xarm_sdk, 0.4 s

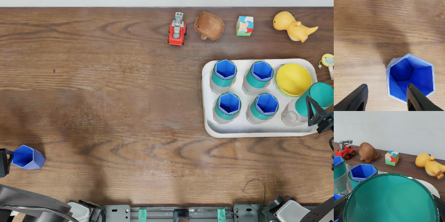R 314 -376 203, 93 33 -18, 33 -94 -2, 72. L 166 494 135, 43 0 -90, 6 -100 3, 38. Camera 35 51 906, 32 -1 -95, -1 -100 1
right.set_servo_cartesian([314.4, -375.9, 203.0, -174.0, -79.7, 13.4])
right.set_gripper_position(669)
left.set_servo_cartesian([166.0, 494.2, 135.4, 178.4, -25.4, 3.9])
left.set_gripper_position(351)

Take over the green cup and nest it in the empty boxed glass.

right.set_servo_cartesian([313.9, -375.0, 202.3, -174.8, -79.7, 14.4])
right.set_gripper_position(555)
left.set_servo_cartesian([161.9, 492.0, 130.4, 177.7, -24.2, 4.6])
left.set_gripper_position(355)
